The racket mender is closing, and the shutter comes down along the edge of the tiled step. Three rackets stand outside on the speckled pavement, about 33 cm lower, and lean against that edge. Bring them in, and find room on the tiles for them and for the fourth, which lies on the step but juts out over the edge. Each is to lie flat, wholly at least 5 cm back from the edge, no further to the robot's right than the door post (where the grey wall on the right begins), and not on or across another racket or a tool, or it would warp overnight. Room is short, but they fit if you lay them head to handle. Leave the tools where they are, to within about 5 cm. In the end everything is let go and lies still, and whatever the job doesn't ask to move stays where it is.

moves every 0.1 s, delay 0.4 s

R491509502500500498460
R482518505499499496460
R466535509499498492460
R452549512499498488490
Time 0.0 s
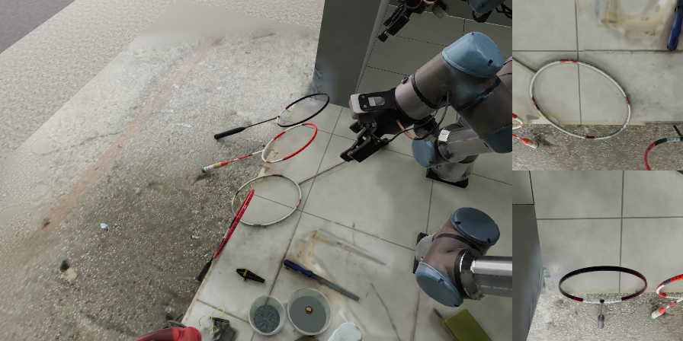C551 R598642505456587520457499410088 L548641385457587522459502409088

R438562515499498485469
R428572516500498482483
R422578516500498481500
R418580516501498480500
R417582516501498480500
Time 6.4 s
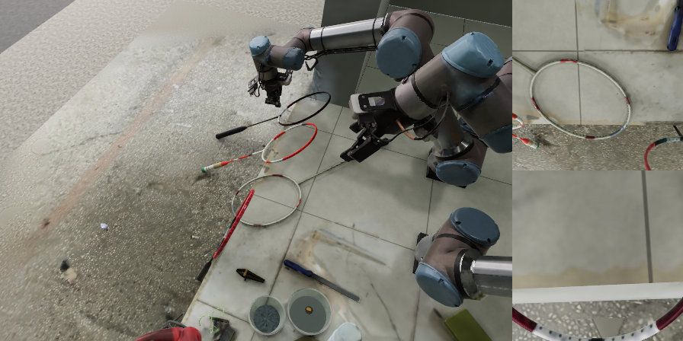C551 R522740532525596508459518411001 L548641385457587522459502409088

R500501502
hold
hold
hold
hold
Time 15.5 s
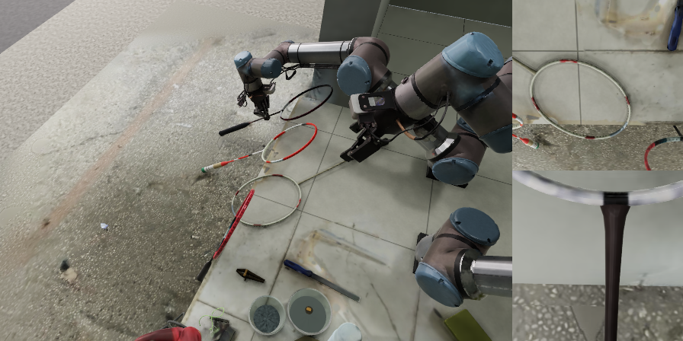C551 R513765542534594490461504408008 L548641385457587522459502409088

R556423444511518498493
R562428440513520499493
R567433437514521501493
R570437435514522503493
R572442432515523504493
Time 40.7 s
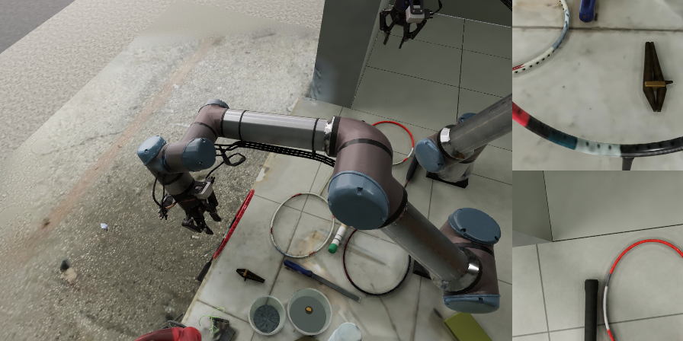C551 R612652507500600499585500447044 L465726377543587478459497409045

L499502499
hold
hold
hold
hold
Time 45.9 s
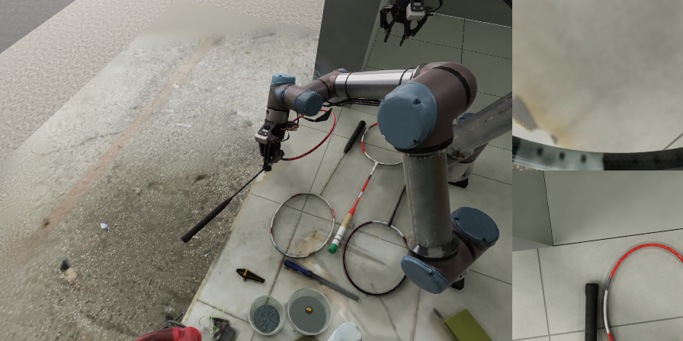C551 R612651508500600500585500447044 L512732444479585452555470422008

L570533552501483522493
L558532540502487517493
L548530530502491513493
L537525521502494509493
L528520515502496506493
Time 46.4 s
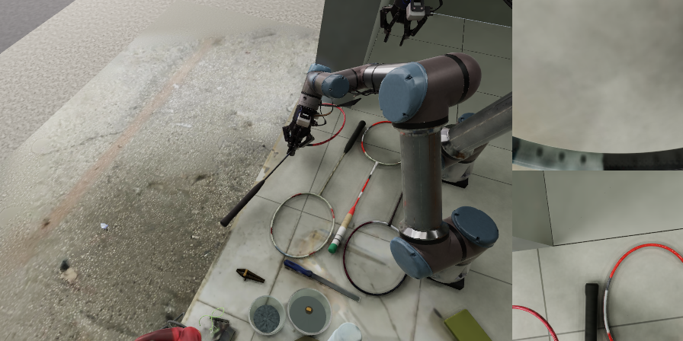C551 R612651508500600500585500447044 L535737463467576443578488439008

L518515509501497504493
L511510505
L507507503500499501519
L504504501500500500519
L503503501500500500519
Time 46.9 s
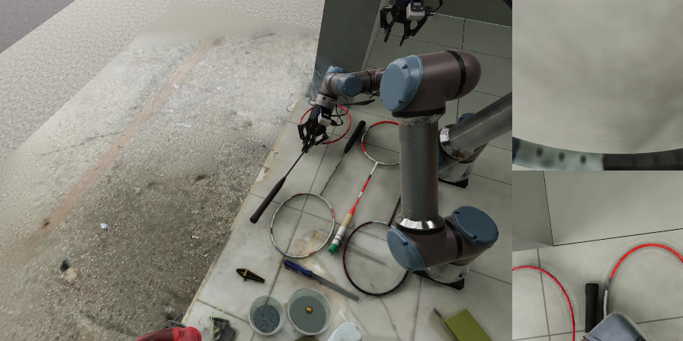C551 R612651508500600500585500447044 L547744471463573442584499445008

L502503500500500500519
L501502500500500500514
hold
hold
hold
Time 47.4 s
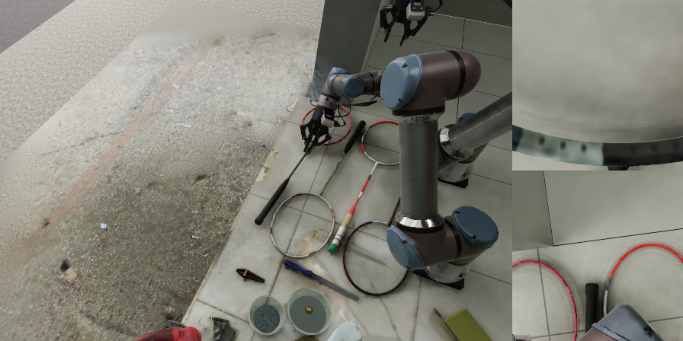C551 R612651508500600500585500447044 L549746472463573442584500446027

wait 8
L501489503
L503479506
L496470507504500497518
L490464508508500495518
L477463507514500492518
L465463505519500489518
L457461507522500488508
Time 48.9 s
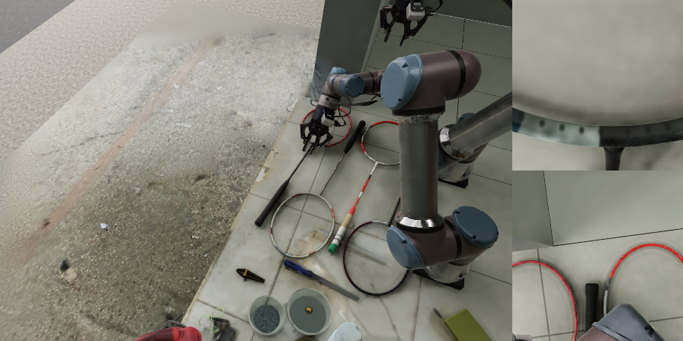C551 R612651508500600500585500447044 L549743472463573442584500446027

L452459509523500486500
L456461510521500488500
L461463511518500489500
L472473509512500493500
L482482506508500496500
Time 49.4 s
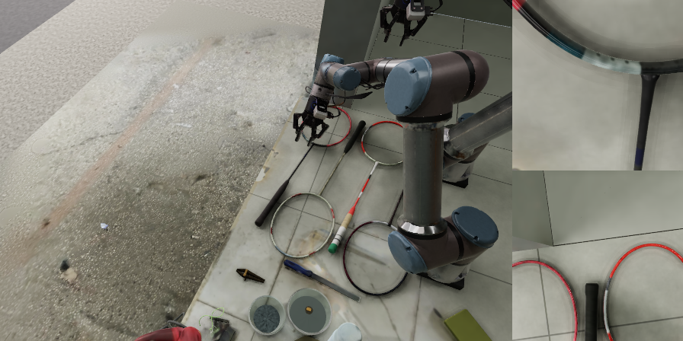C551 R612651508500600500585500447044 L540733474472585455584500446045

L490489504504500498500
L495494503
L498496502
L499498502
hold
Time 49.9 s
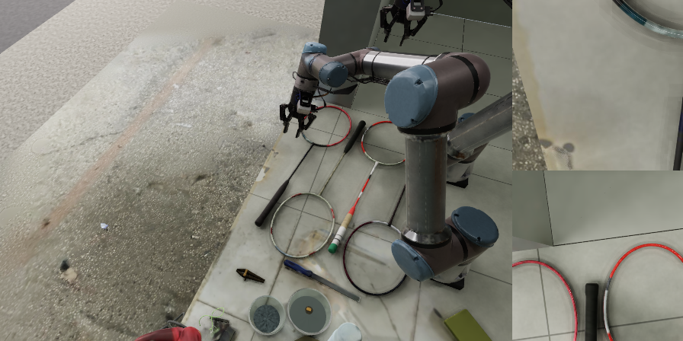C551 R612651508500600500585500447044 L531725476480592468584500446045

hold
hold
hold
hold
hold
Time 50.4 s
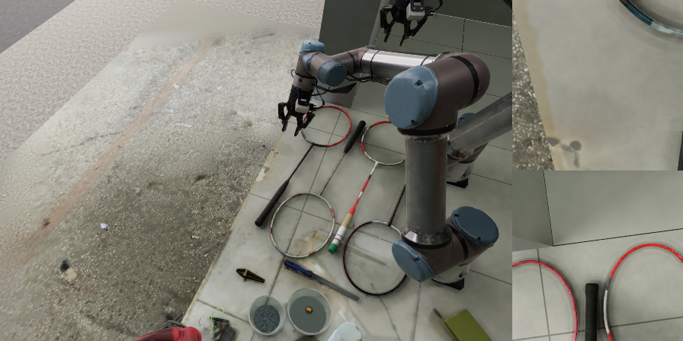C551 R612651508500600500585500447044 L530724477480593469584500446045

hold
hold
hold
hold
hold
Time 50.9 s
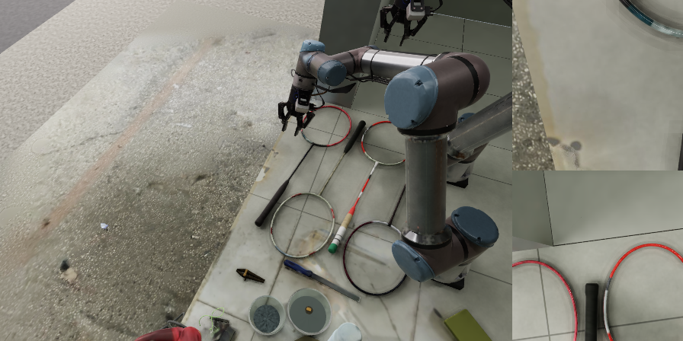C551 R612651508500600500585500447044 L530724477480593469584500446045

hold
hold
hold
hold
hold
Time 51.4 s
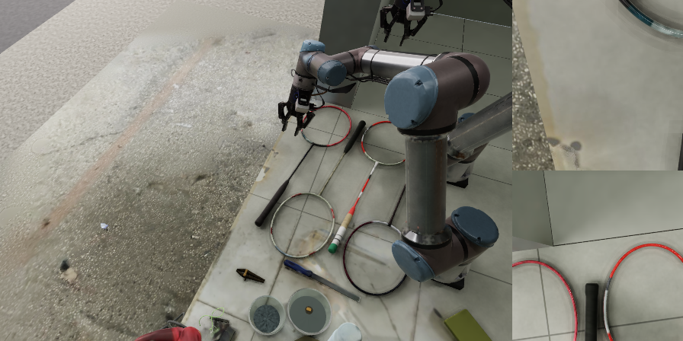C551 R612651508500600500585500447044 L530724477480593469584500447045

done
